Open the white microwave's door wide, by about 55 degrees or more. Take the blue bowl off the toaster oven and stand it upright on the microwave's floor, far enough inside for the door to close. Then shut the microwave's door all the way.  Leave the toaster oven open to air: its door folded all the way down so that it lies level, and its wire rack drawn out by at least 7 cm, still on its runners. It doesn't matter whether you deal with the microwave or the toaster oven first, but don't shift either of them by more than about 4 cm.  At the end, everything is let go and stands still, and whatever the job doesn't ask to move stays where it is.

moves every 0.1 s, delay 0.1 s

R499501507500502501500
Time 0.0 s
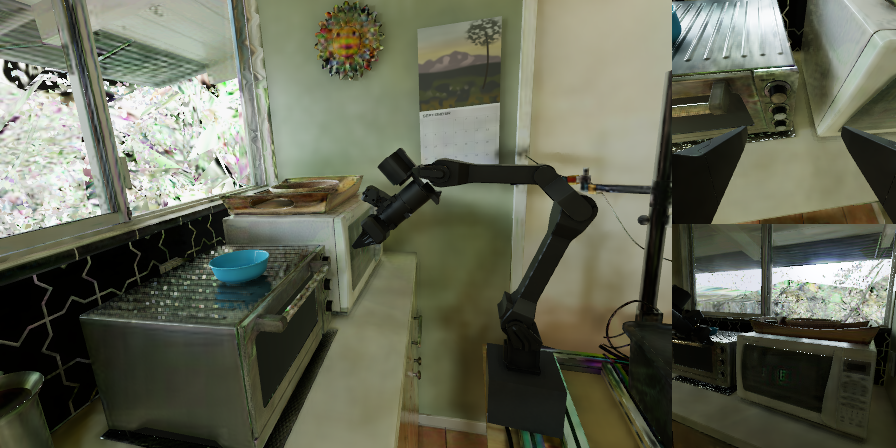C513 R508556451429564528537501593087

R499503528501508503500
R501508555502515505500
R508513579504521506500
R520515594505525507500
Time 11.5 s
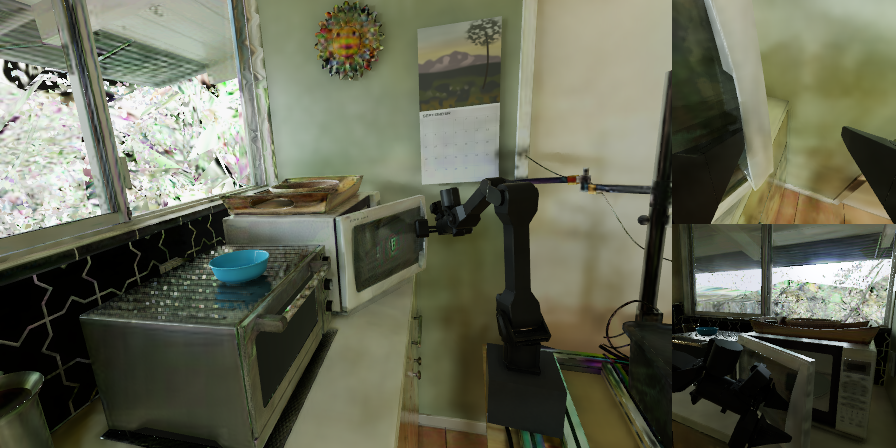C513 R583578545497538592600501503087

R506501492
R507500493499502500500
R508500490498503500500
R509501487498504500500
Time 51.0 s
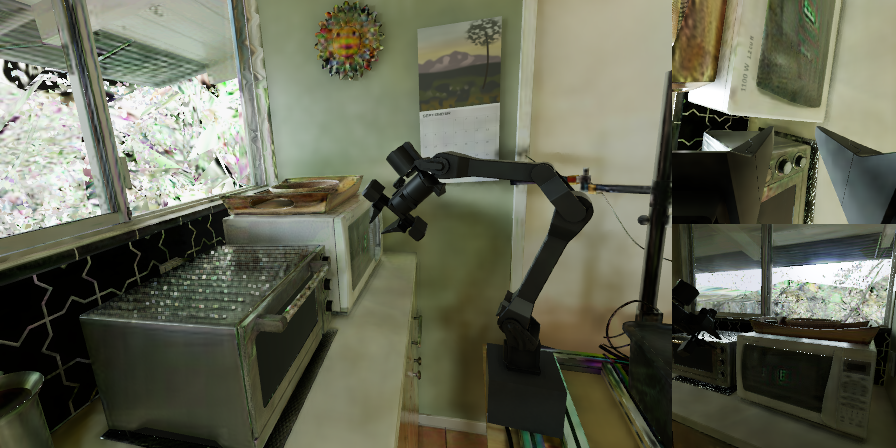C513 R513553465436560549566575495038

R448508440497488517500
R452508429495487519500
R461508422493487520500
R472508420491487518500
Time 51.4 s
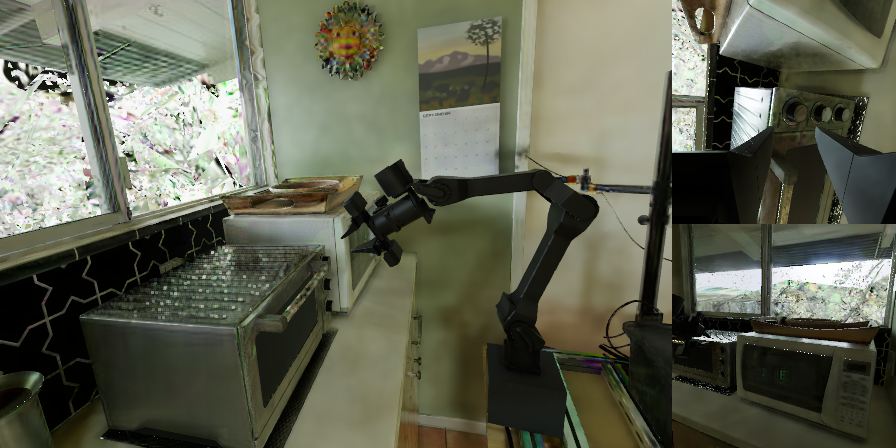C513 R496557436416543532546589499038

R482507423490487516500
R492505434490489513500
R498504450491491510500
R500503470494495506500
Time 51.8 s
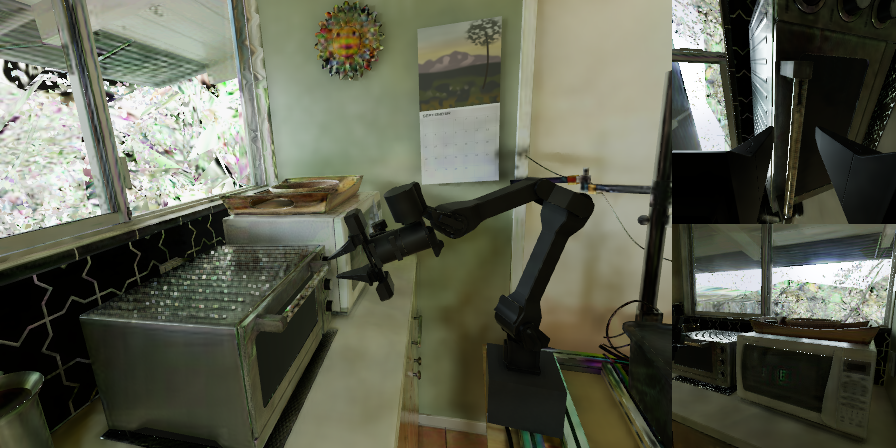C513 R492559414406532515531595494038

R500501488498498502500
R500500498
hold
hold
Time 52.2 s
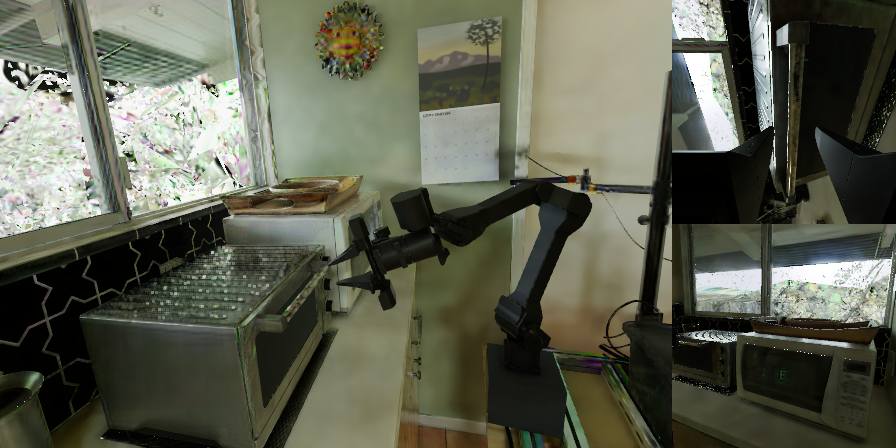C513 R493559411406530513530595492038

hold
R495502500
R489503501
R489504502
R489505501
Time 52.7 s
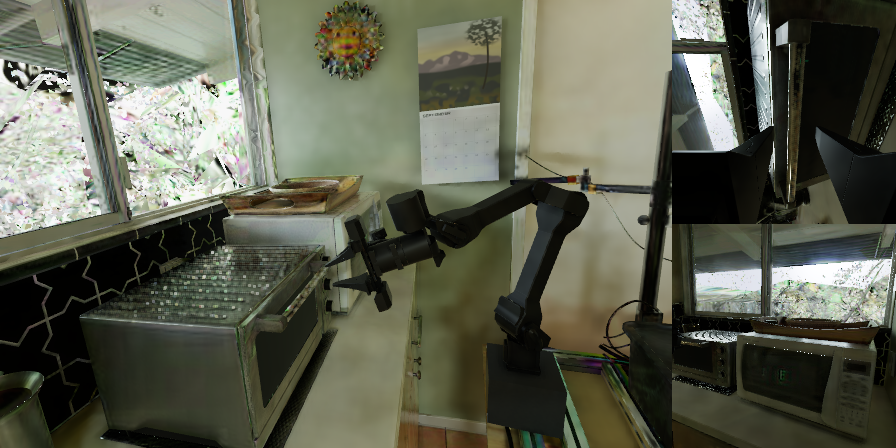C513 R490560411406530514530595492038

R487505501
R488504502
R488504502500499500496
R487503502
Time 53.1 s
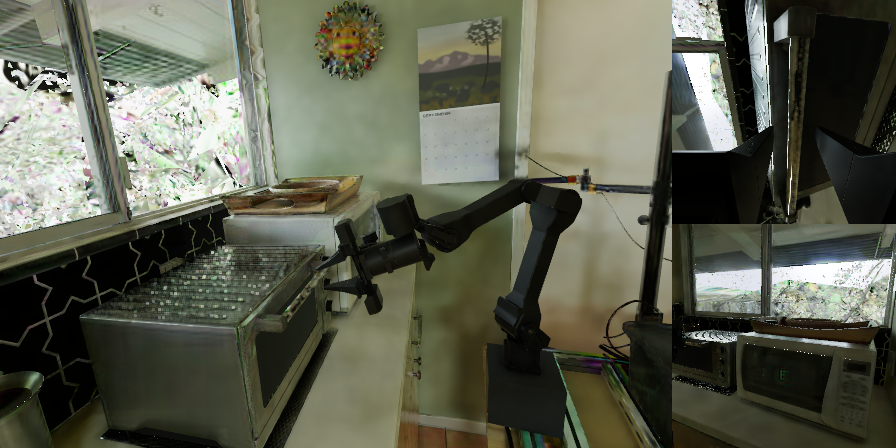C513 R484562412406530513530595492034

R489502501
R491502500500500500496
R493503500500500500495
R495502501500500500492
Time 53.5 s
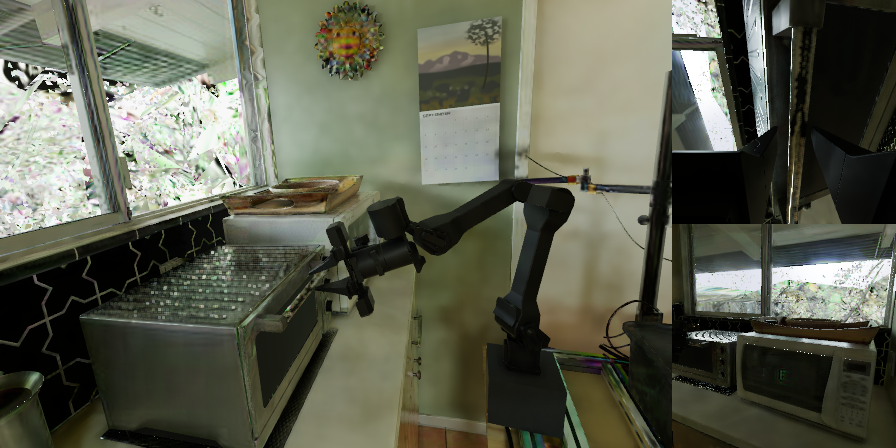C513 R481563412406531513530595492025

R497501500
R499500500500500500494
R499499500500500500489
R500500500500500500488
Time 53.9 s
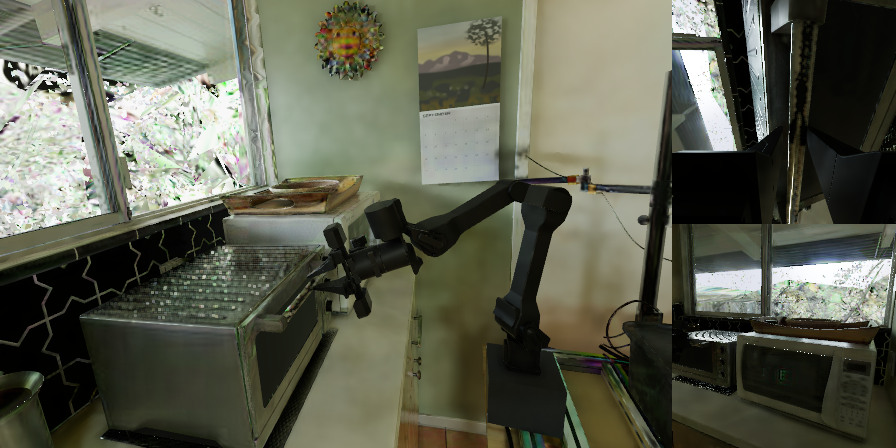C513 R481564412406531513530595492014

R500499500500500500492
R500500500500500500495
R500499500500500500495
R502500500500500500504
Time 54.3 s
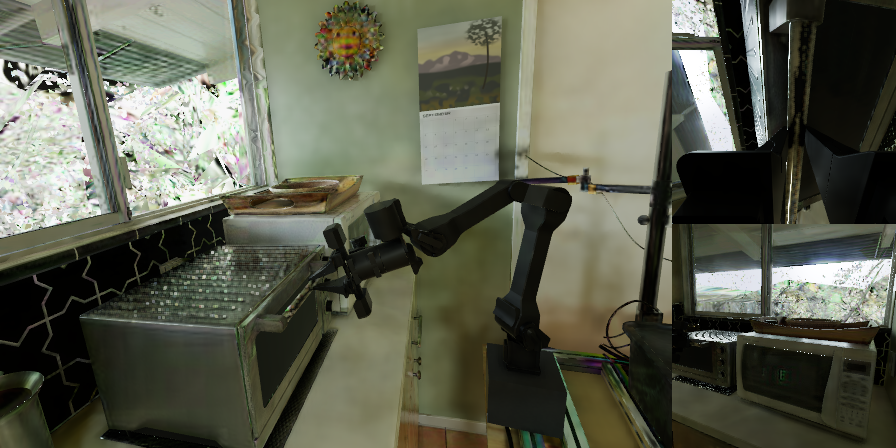C513 R481564412406531513530595492012

R504500499
R509504498499499498500
R513505497499499497500
R514505496
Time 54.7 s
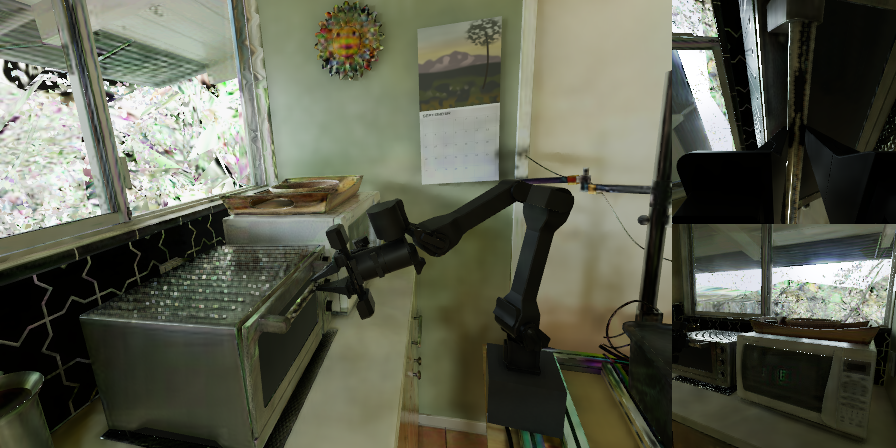C513 R483564412406533511532594491012

R513505497499499498500
R514507497
R513507497499499498500
R513507496500499498500
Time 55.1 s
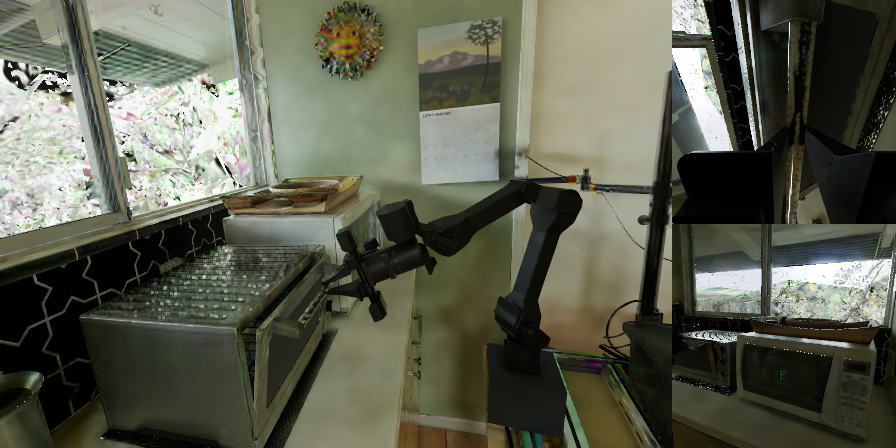C513 R489567410407535510534594491012

R513507497499499497500
R513508496499499497500
R512508496
R512509497499499498500
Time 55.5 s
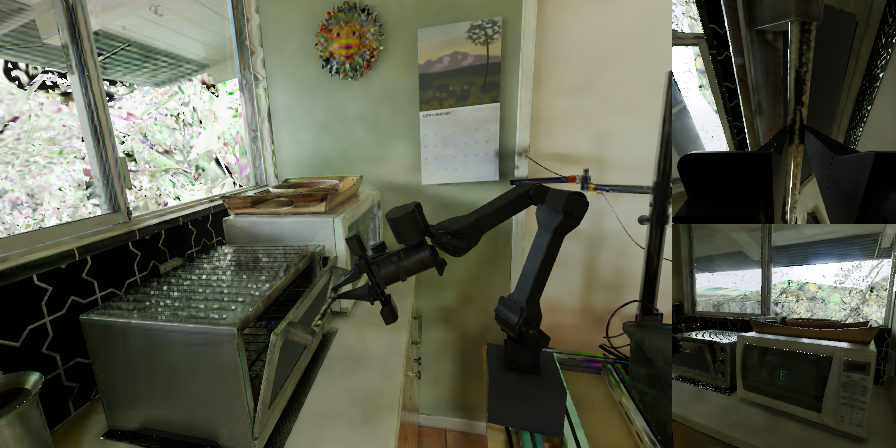C513 R493569409408537508536593490012

R512509497499498497500
R512510497499498497500
R512511497
R511511497499500498500
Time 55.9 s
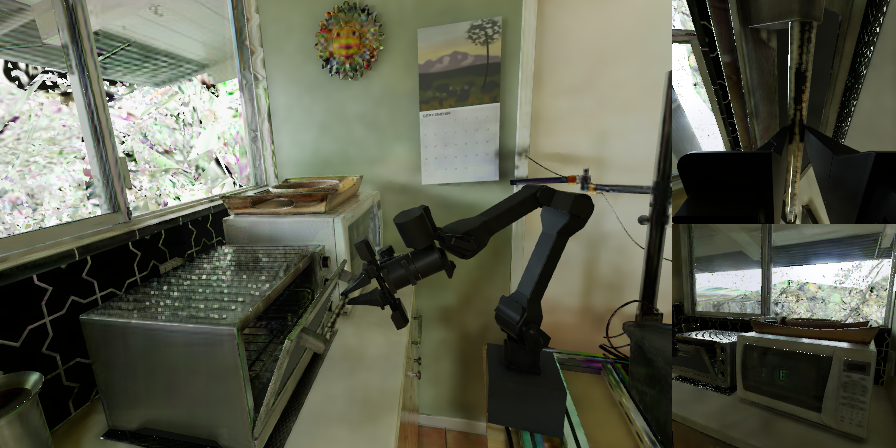C513 R498572408408540506539591489012

R511511498499500497500
R510512498499499497500
R510512497
R510512497500499498500
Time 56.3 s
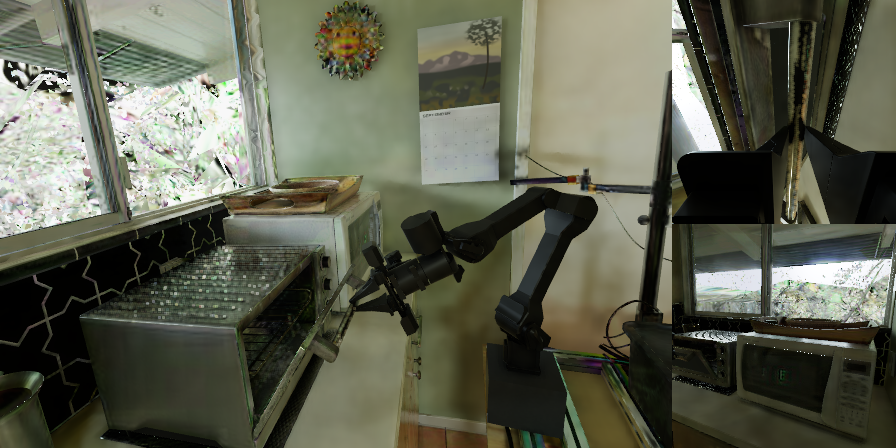C513 R502576407409542505541591488012

R510514497500499497500
R510514498499499496500
R510515497499499497500
R509516497499499497500
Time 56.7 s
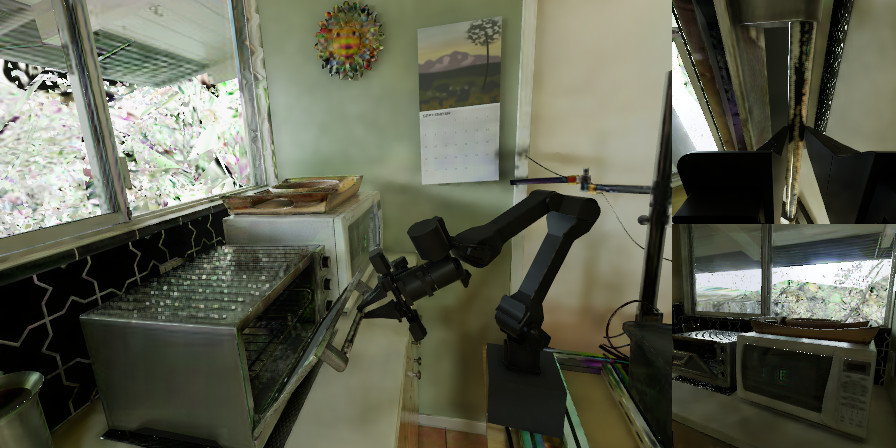C513 R505579406410544503543589488012

R508515498500499497500
R508515498500499497500
R508516498499499497500
R508516498499499497500
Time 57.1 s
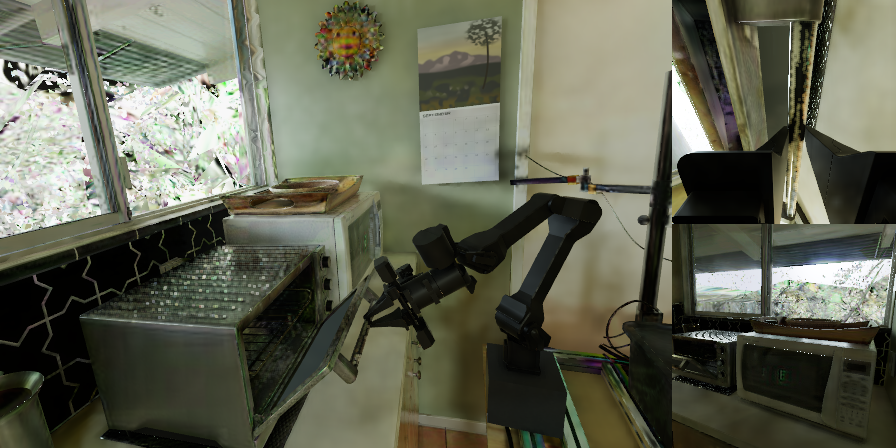C513 R508585405411546502546588487012

R507516498
R507517499
R507516499
R506516499500499500500
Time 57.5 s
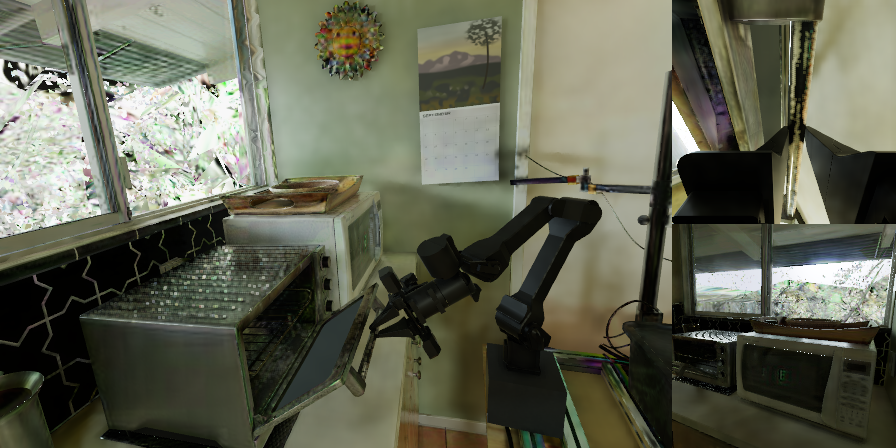C513 R511590404412547501547588487012

R506516498
R505515499499498500500
R505516499
R505517499500499500500
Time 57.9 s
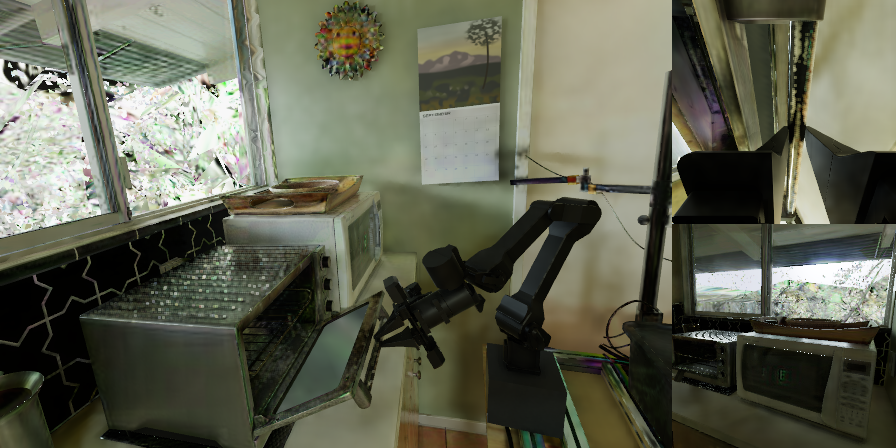C513 R512595404411546498546588487012

R504516498
R503517499
R503517499
R503516500500500500500
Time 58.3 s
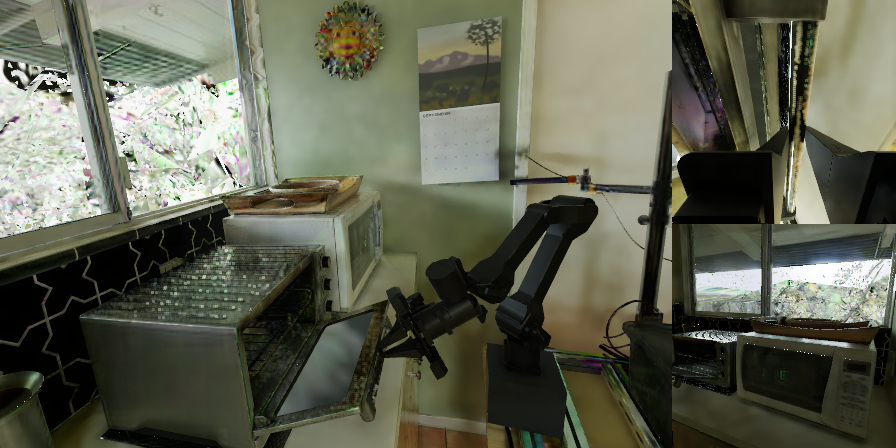C513 R513601403411545498545588487012

R503516500
R502517500500499500500
R501515500
R501509500500499500514
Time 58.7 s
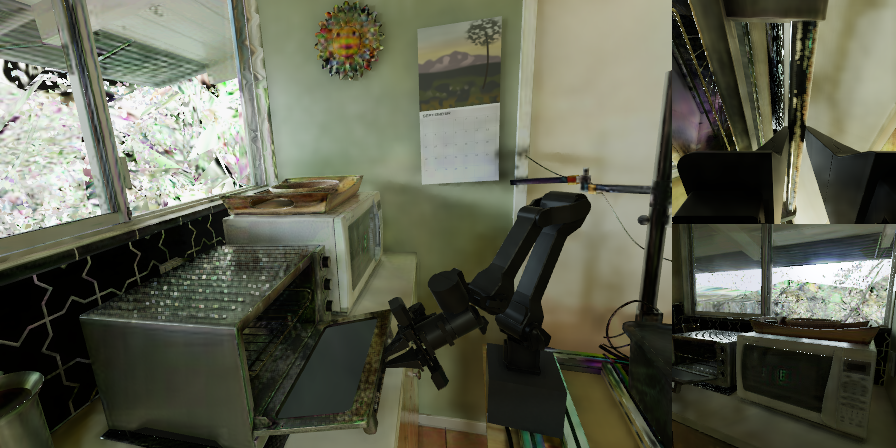C513 R513606403410544498544589487012

R501504500501499500509
R501502500
hold
hold
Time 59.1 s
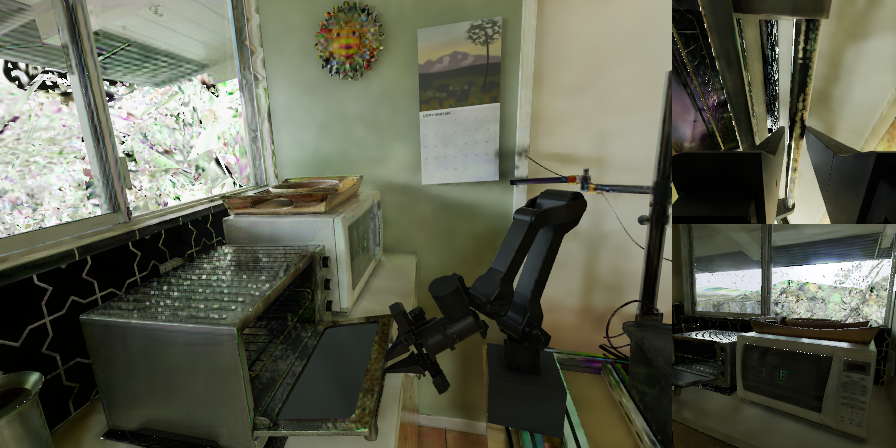C513 R514607403411545497545589489019

hold
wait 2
R506500498499500498500
R512500497498499497500
R511500497498499498500
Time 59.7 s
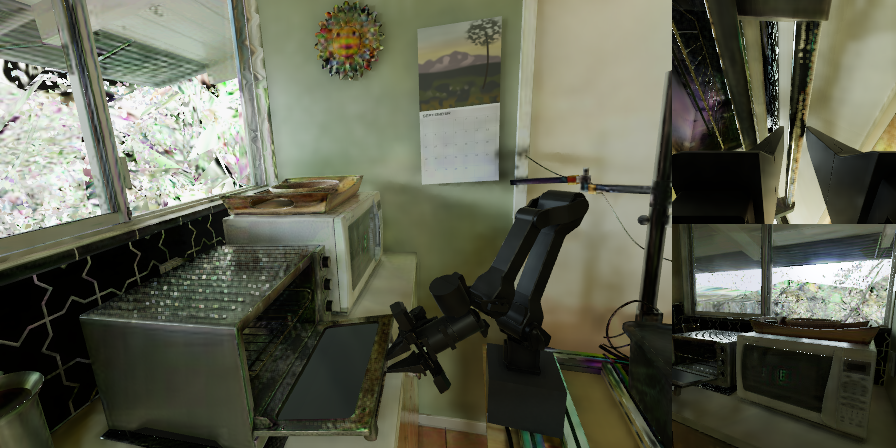C513 R516607402412547496547588488019

R511501497499499497500
R512501496499499497500
R512500496498498497500
R511500497498499497500
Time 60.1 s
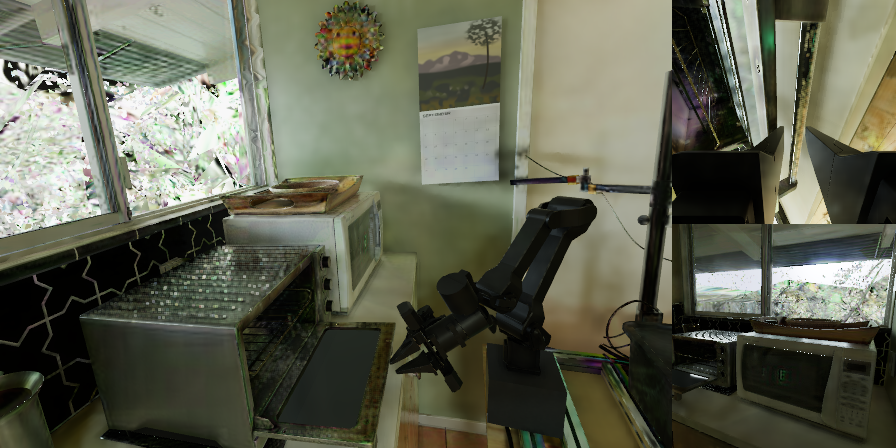C513 R520607401413549494550586487019

R509498498
R509498497499499498500
R506499499
R504494499499500497510
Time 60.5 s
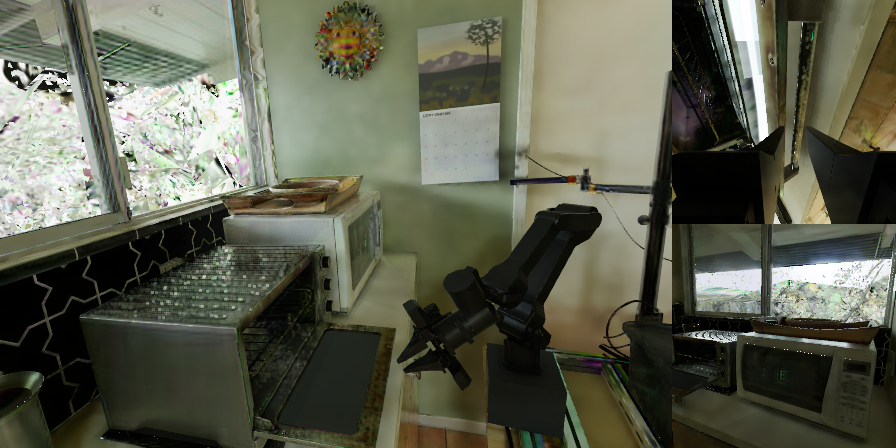C513 R524606400415552492552584486019

R503488499499500497510
R502489499
R503490499500500498504
R503488499499500497500
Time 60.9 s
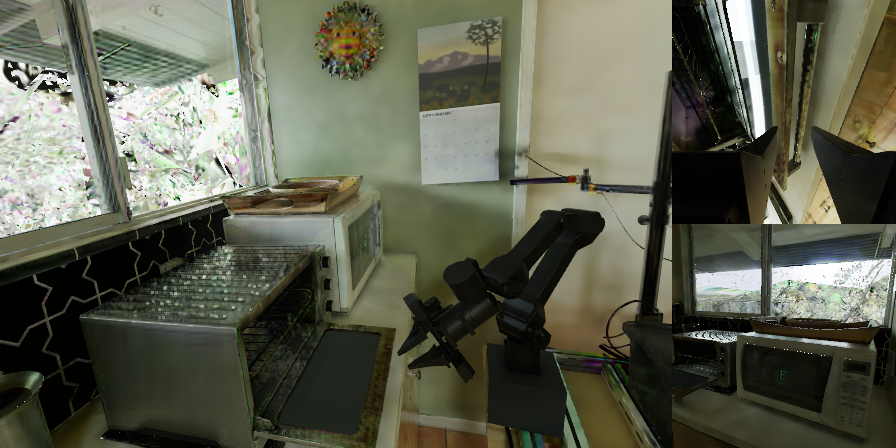C513 R524602400416554492554583486031

R502489500
R502496500
hold
hold
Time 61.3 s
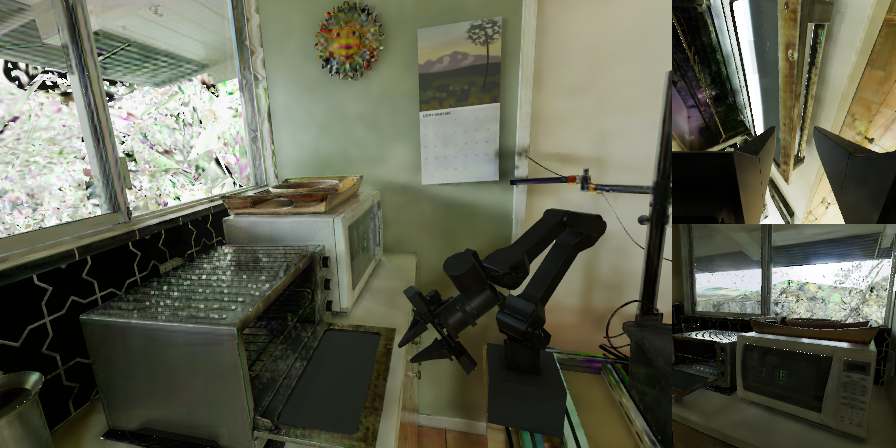C513 R525599400417555491556581485034

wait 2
R497498500
R488491501501501502500
R476482503502503504500
R463475505503504507500
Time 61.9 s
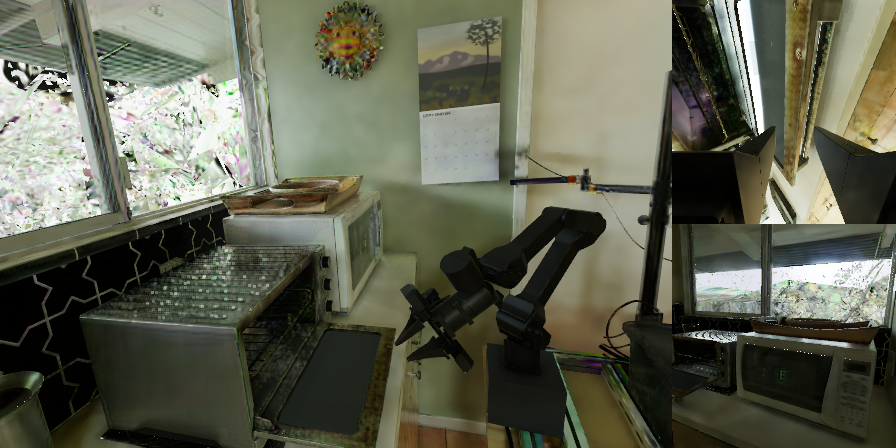C513 R518594401415553494553583485034

R453473509504505508500
R447472511505505509500
R444475516505506509500
R443480519506506508500
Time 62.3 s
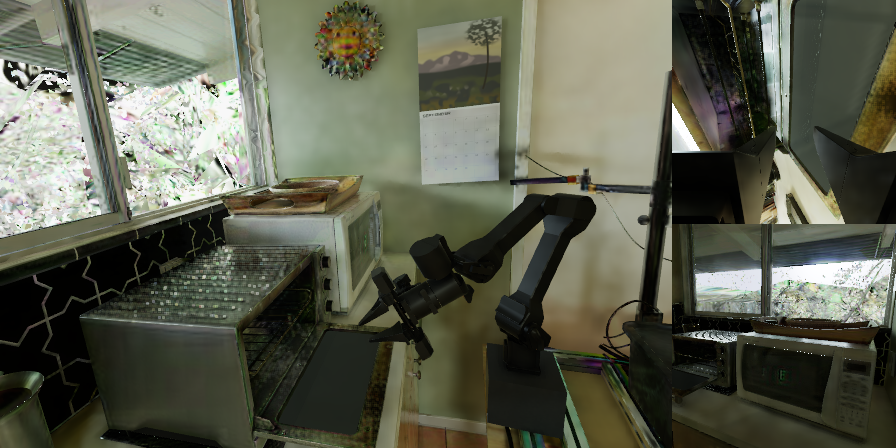C513 R497584406410542504542590487034

R446485521506505508500
R454489521505505507500
R466494518504504505500
R479497512503503503500
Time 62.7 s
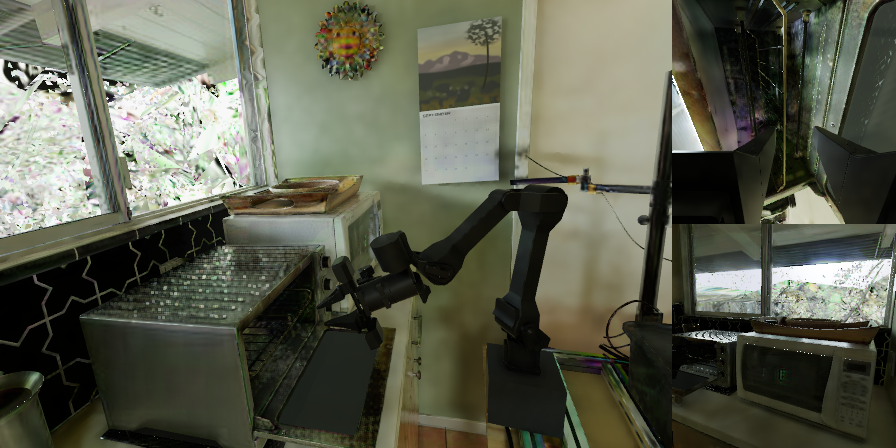C513 R482581413407535512534594490034

R491500505
R498499501
hold
hold
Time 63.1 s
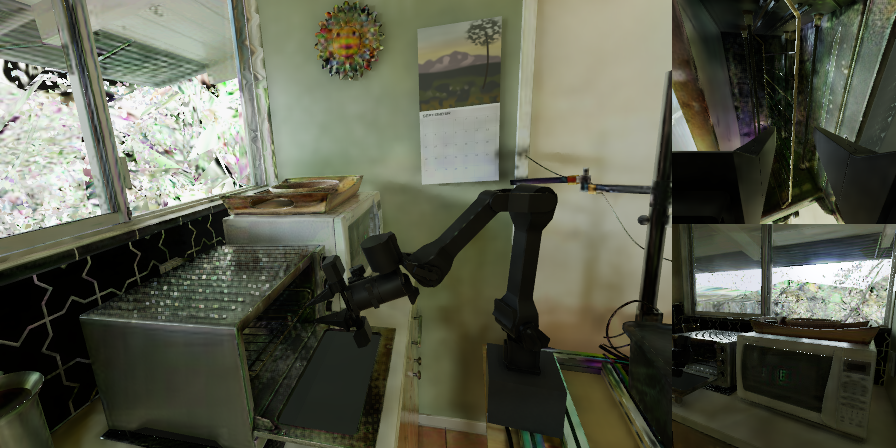C513 R479581414407534513533594491034

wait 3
R494503501
R488503502
R489504502
R490504502
R488505502
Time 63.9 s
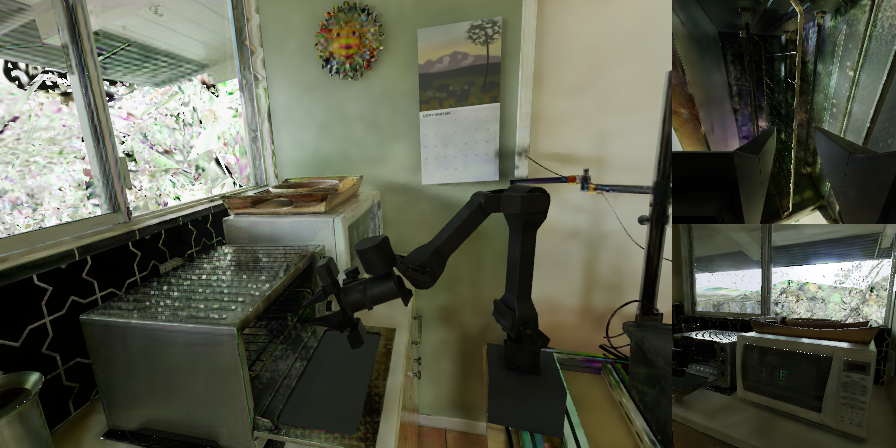C513 R475583415407534514533594491034

R489503501
R490503501500499499494
R488505501500500499494
R489503500
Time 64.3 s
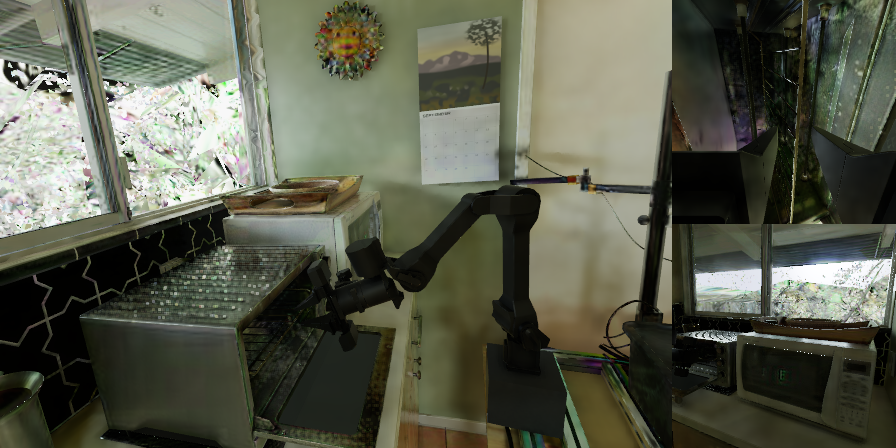C513 R470584415407535513534594492027

R492503501500500500495
R493502501500500500492
R495501501500500501493
R498502501
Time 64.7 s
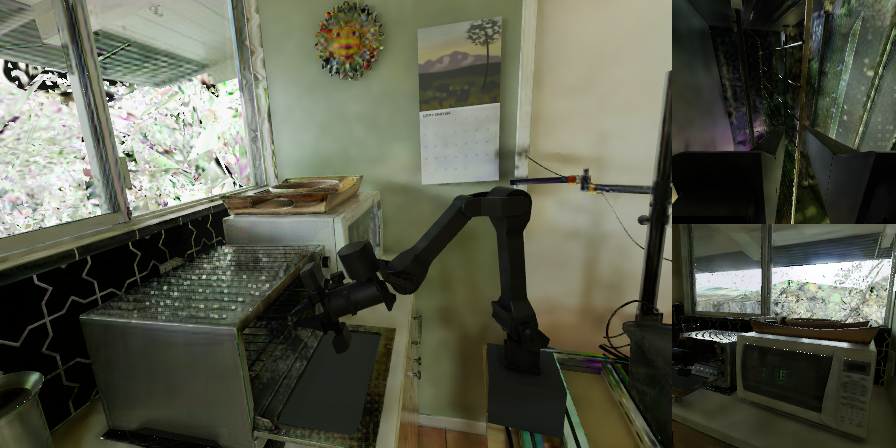C513 R468585416407534514533594492015

R500502500500500500490
R500501500500500499493
R500501499500499499495
R500500500500499500495
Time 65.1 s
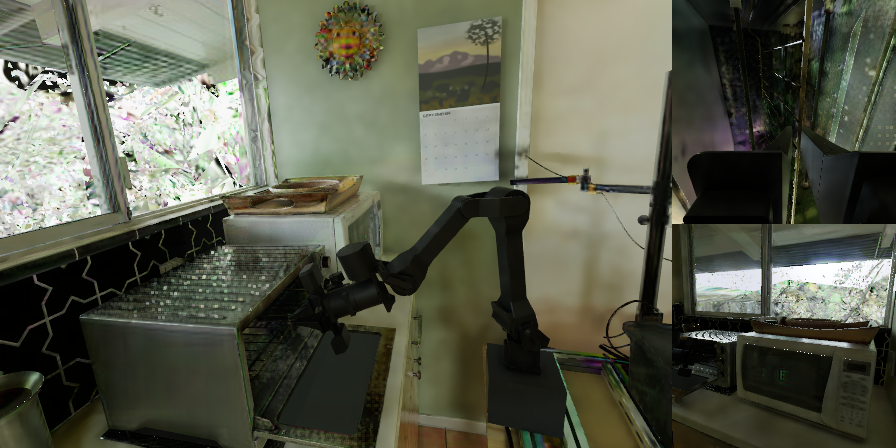C513 R468585416407534514533594492006

R500501500500500500495
R500501500500500500495
R502500499500500500504
R505501499
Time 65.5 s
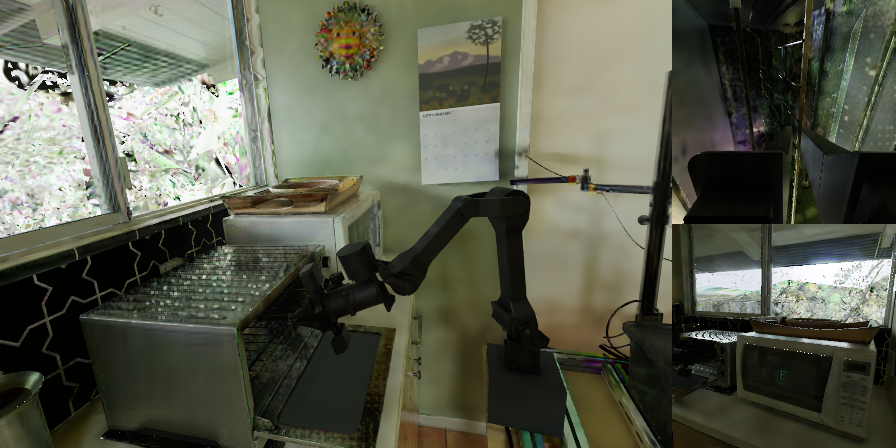C513 R468585416407534514533594491006

R510501498
R513500497
R512501497
R512501497
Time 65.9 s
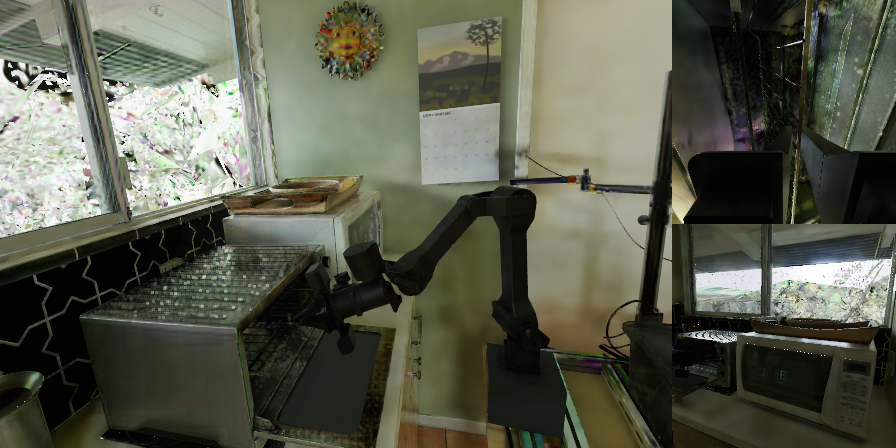C513 R473585415407534514533594492006

R514501496
R514500496
R514501497
R510501498
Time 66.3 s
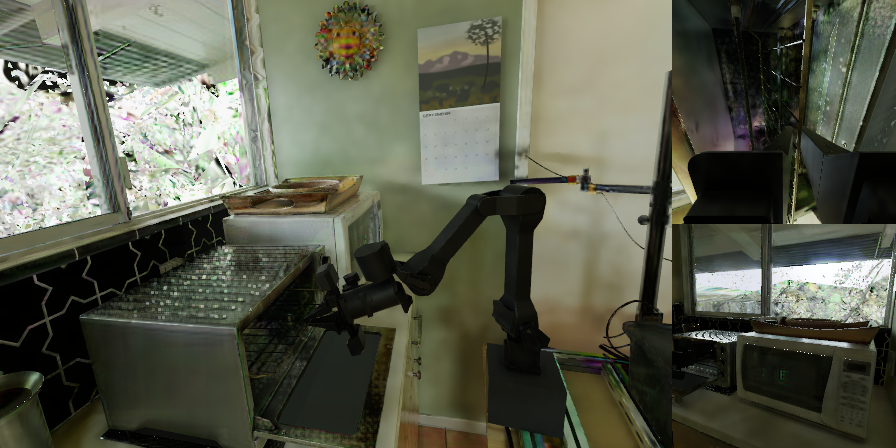C513 R477585413407534514533594492006

R510501497
R510500497
R510500497
R508500498
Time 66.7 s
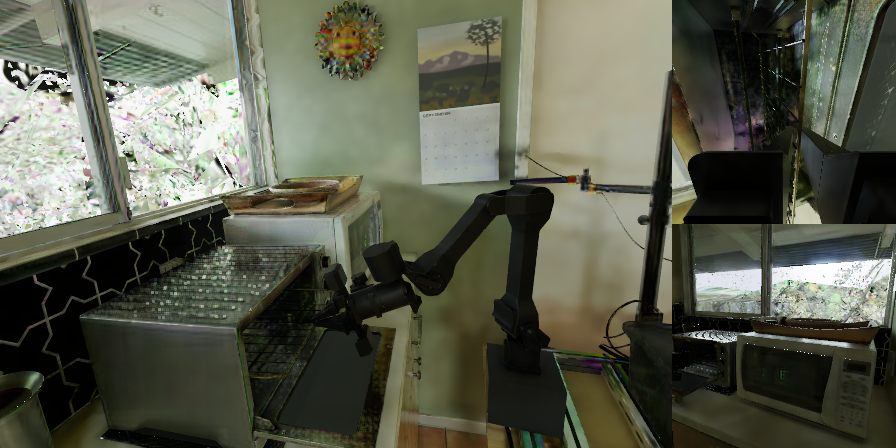C513 R481585412407534514533594492006

R508500498
R507500498
R507500498
R506501499
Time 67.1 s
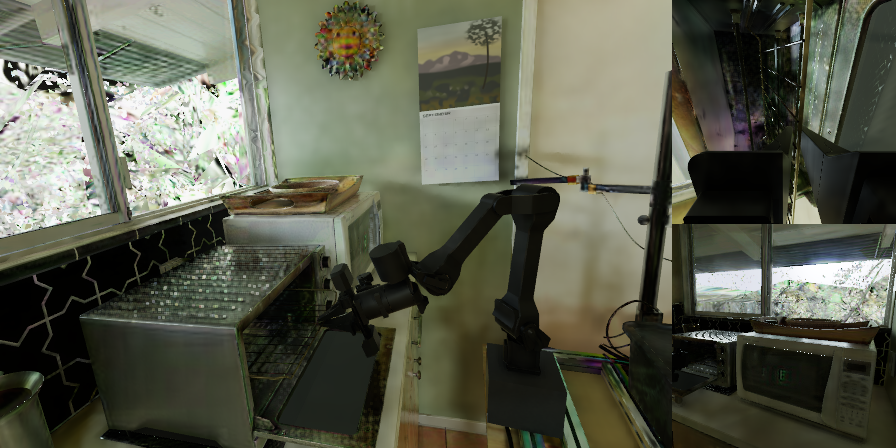C513 R484585412407534514533594492006

R505500498
R505500498
R505501498
R505500498
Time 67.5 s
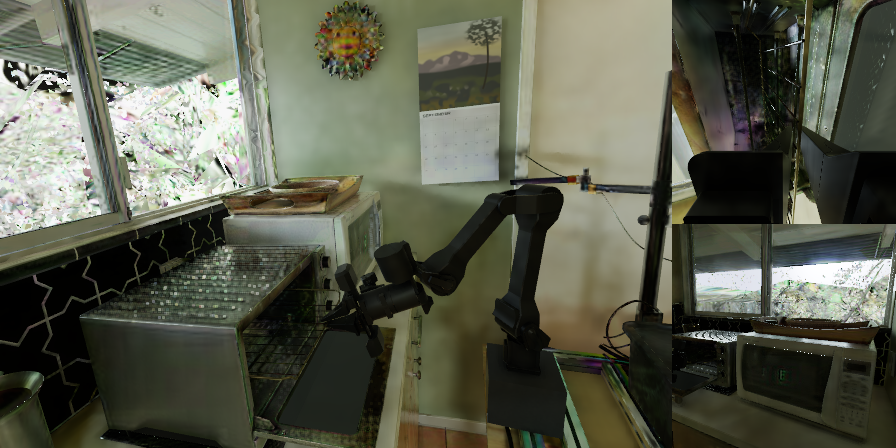C513 R486585411407534514533594492006

R505501499
R504500499
R505501498
R505500498
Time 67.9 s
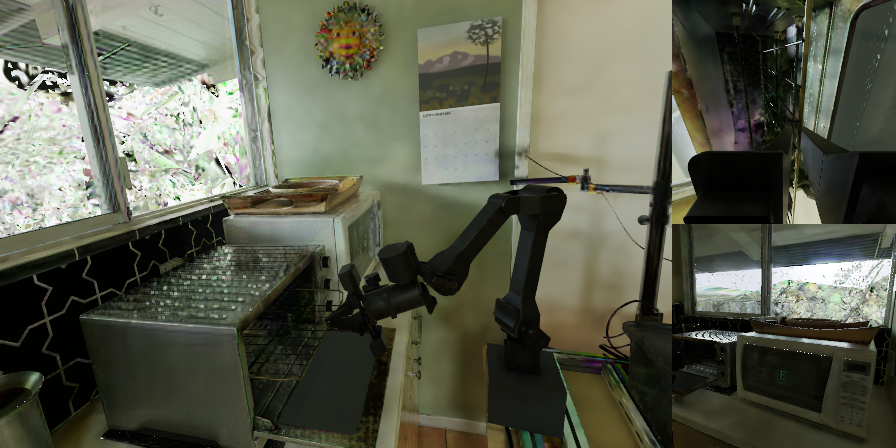C513 R487585411407534514533594492006

R505500498
R505501499
R504501499
R502500499
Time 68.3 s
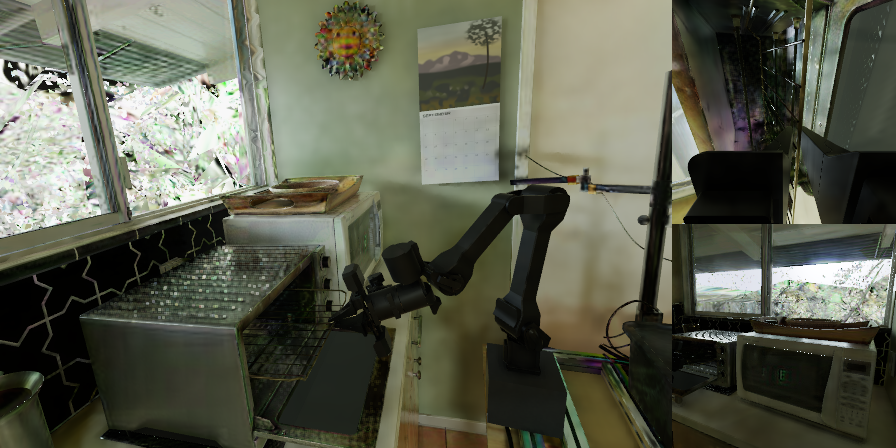C513 R489585410407534514533594492006

hold
hold
R500499500499500500504
hold
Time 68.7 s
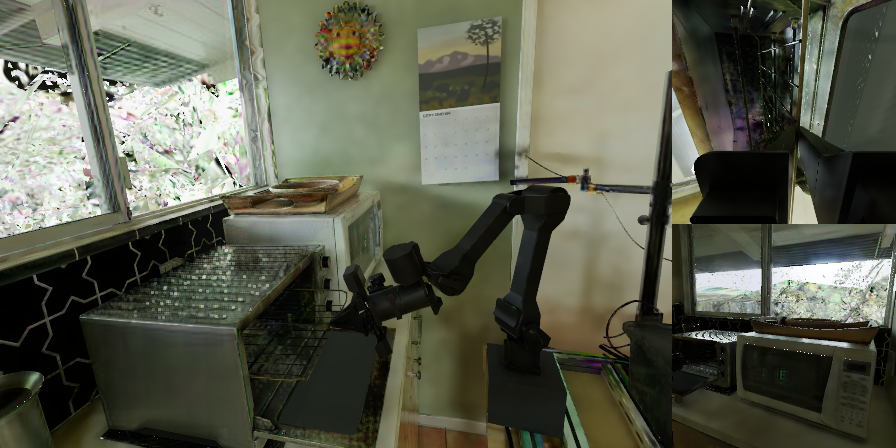C513 R489586410407534514533594491002

R500499500500500500515
R500499500500500500515
R501500499500500500521
R502499500500500500507
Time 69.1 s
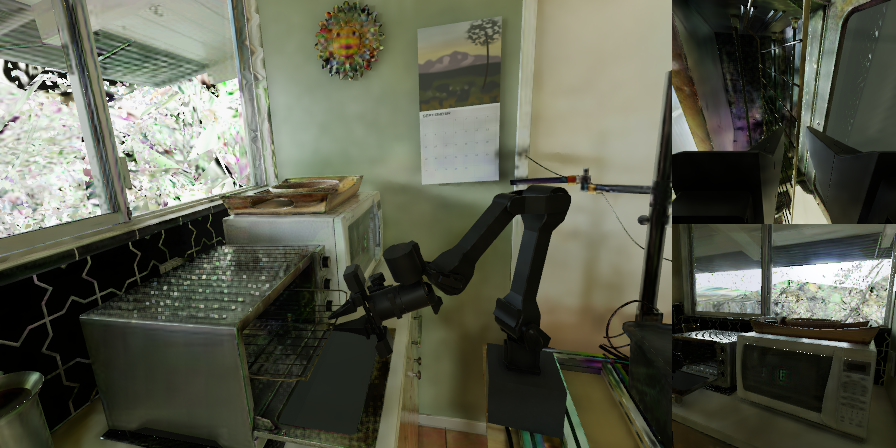C513 R490585410407534513533594492024

R506498500500500500510
R509498500
R509498499
R508497499500500500506
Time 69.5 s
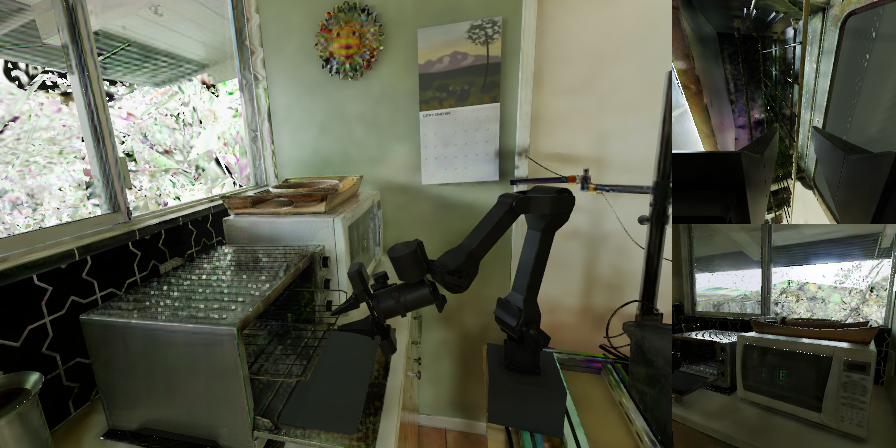C513 R493584410407534513533594492031

R507497499500500500506
R507498499
R506498499
R508495500500500500507
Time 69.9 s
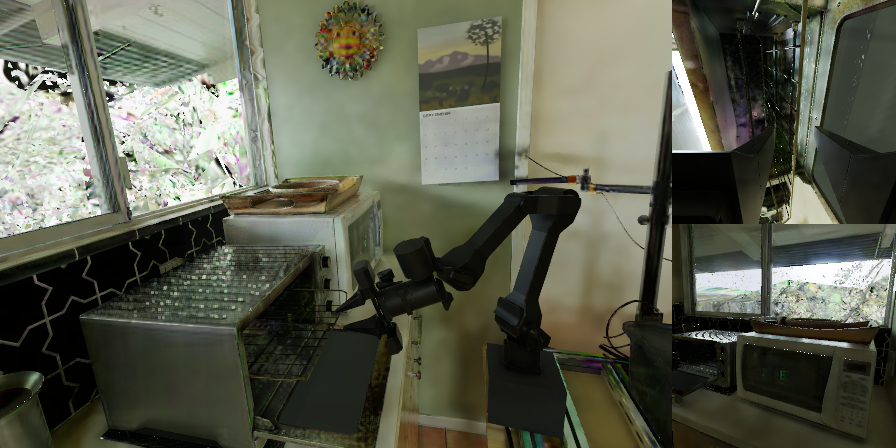C513 R495583409407534513533594492037

R509491499500499500507
R509489499500499500512
R508488499500499500507
R505493500500499500505
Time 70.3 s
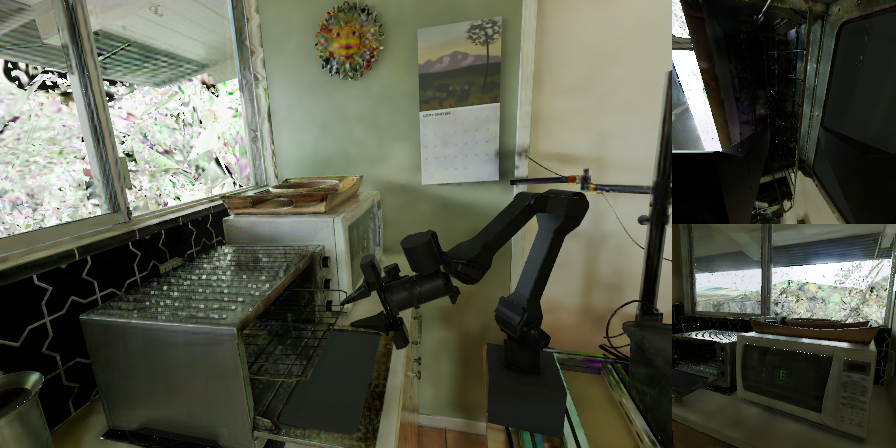C513 R499579409407534512533594493051

R502498500
hold
hold
hold
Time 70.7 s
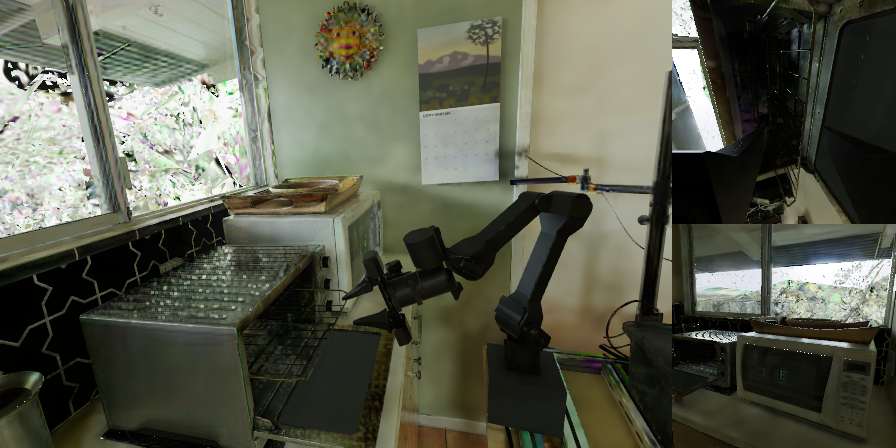C513 R499578409407534511533594492051

hold
hold
hold
hold
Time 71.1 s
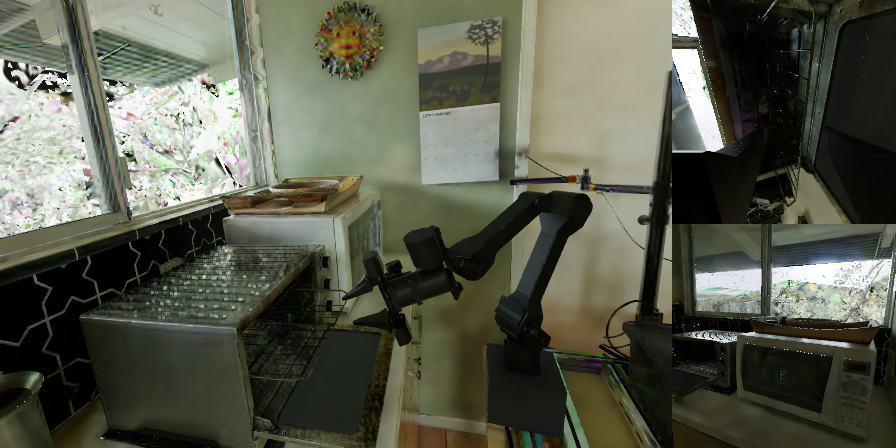C513 R499578409407534511533594492051

hold
hold
hold
hold
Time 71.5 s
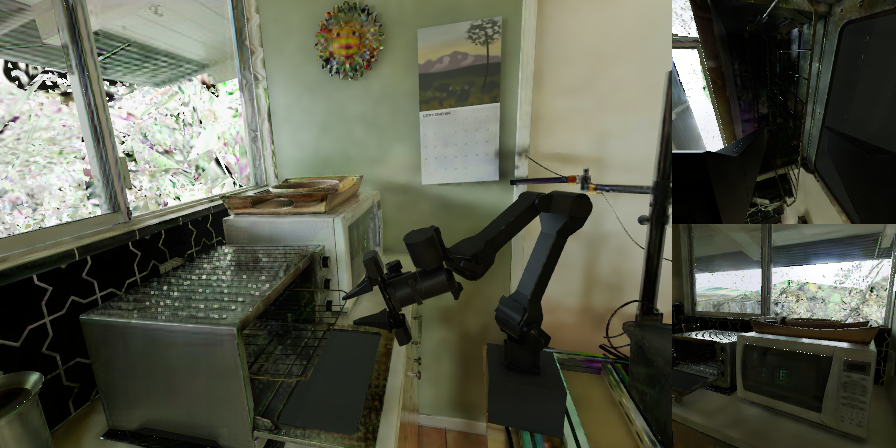C513 R499578409407534511533594492051

hold
hold
hold
hold
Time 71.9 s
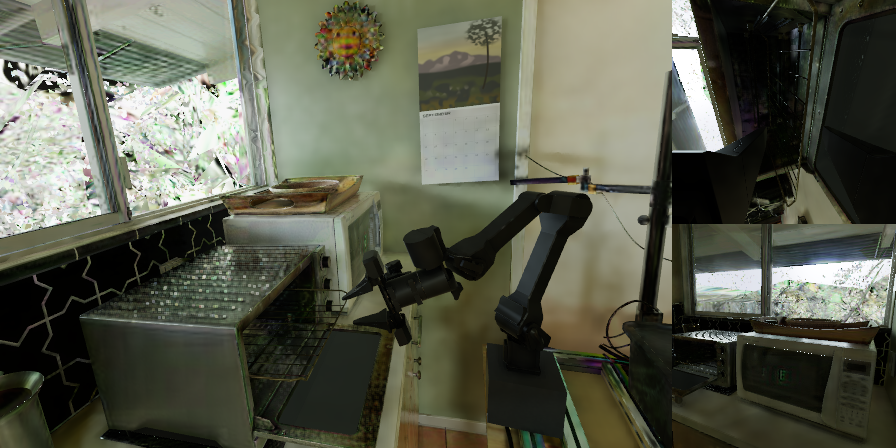C513 R499578409407534511533594492051

done
